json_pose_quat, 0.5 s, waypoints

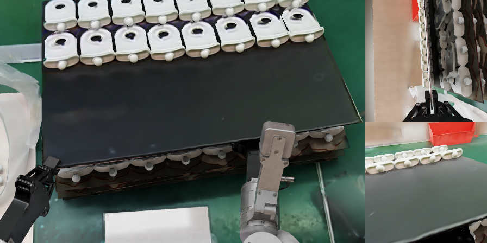R 488 -130 88, 96 -20 -22, -20 -98 -1, 61. L 420 201 140, 86 -47 -17, -20 0 -98, 4. Camera 118 40 905, 42 -5 -91, -11 -99 0
{"right": {"position": [0.488, -0.130, 0.088], "rotation": [0.062, 0.777, -0.082, 0.621], "gripper": 0.061}, "left": {"position": [0.420, 0.201, 0.140], "rotation": [0.301, -0.423, 0.638, -0.569], "gripper": 0.004}}

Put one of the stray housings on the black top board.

{"right": {"position": [0.483, -0.130, 0.102], "gripper": 0.040}, "left": {"rotation": [0.301, -0.422, 0.638, -0.570], "gripper": 0.000}}
